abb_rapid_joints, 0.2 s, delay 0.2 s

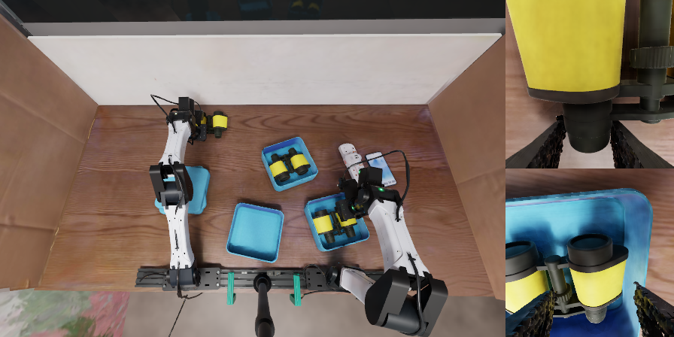R joints -11 79 52 -57 2 -25, 230 -309 92, 7 -7 -100, 21 -97 8, 62. L joints 2 150 136 -58 3 5, 578 278 27, 31 -1 -95, -4 -100 0, 34. Camera 65 28 898, 38 1 -93, 0 -100 -1
T_ROB_R: MoveAbsJ [-11.5,79.5,51.6,-56.9,2.2,-24.8], vmax, fine, tool0;
T_ROB_R: g_MoveTo 62.1;
T_ROB_L: MoveAbsJ [2.2,150.5,136.0,-57.9,3.0,4.7], vmax, fine, tool0;
T_ROB_L: g_MoveTo 33.7;

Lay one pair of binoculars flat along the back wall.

T_ROB_R: MoveAbsJ [-11.5,79.6,51.6,-56.9,2.2,-24.8], vmax, fine, tool0;
T_ROB_R: g_MoveTo 63.1;
T_ROB_L: MoveAbsJ [2.2,150.6,136.0,-58.2,3.0,4.6], vmax, fine, tool0;
T_ROB_L: g_MoveTo 56.4;
